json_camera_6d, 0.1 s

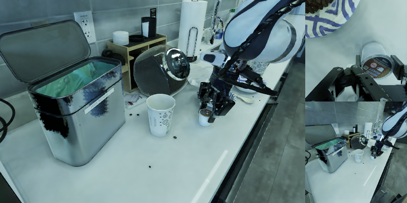R 180 46 619, -24 86 46, 37 51 -77, 50. Camera 408, 1 -84 -54
{"arm": {"position": [0.180, 0.046, 0.619], "rotation": [0.898, 0.016, 0.440, 0.370, 0.515, -0.774], "gripper": 0.050}}

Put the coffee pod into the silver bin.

{"arm": {"position": [0.178, 0.049, 0.623], "rotation": [0.901, 0.022, 0.434, 0.363, 0.509, -0.781], "gripper": 0.010}}
